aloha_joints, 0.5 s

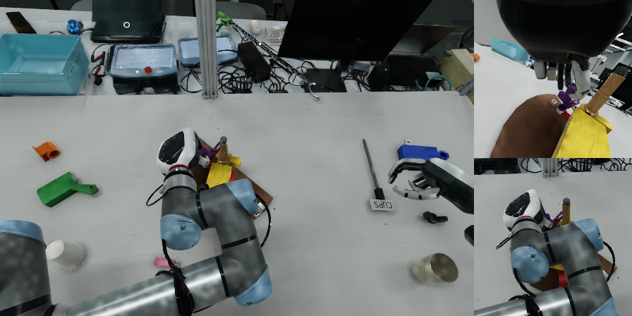R joints 40 -116 127 -193 -66 -37, 460 -506 226, 16 97 -19, 95 -21 -24, 36, tips -29 110 191, -30 161 192, -52 159 185, -19 106 114, -62 116 85. L joints -22 -158 -63 76 38 35, 617 17 146, 42 -75 -50, -87 -48 -1, 21, tips -66 -109 174, -63 -151 176, -84 -159 173, -37 -102 119, -79 -117 77. Camera 186 -29 844, 50 -7 -86, -6 -100 5
[-0.382, -2.760, -1.107, 1.325, 0.662, 0.619, 0.20, -0.066, -0.109, 0.174, -0.063, -0.151, 0.176, -0.084, -0.159, 0.173, -0.037, -0.102, 0.119, -0.079, -0.117, 0.077, 0.698, -2.025, 2.215, -3.366, -1.151, -0.645, 0.34, -0.029, 0.110, 0.191, -0.030, 0.161, 0.192, -0.052, 0.159, 0.185, -0.019, 0.106, 0.114, -0.062, 0.116, 0.085]

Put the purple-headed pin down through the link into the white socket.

[-0.376, -2.770, -1.080, 1.320, 0.649, 0.643, 0.00, -0.066, -0.109, 0.174, -0.063, -0.151, 0.176, -0.084, -0.159, 0.173, -0.037, -0.102, 0.119, -0.079, -0.117, 0.077, 0.698, -2.025, 2.215, -3.366, -1.151, -0.645, 0.38, -0.029, 0.110, 0.191, -0.030, 0.160, 0.192, -0.052, 0.159, 0.185, -0.018, 0.106, 0.114, -0.062, 0.116, 0.085]
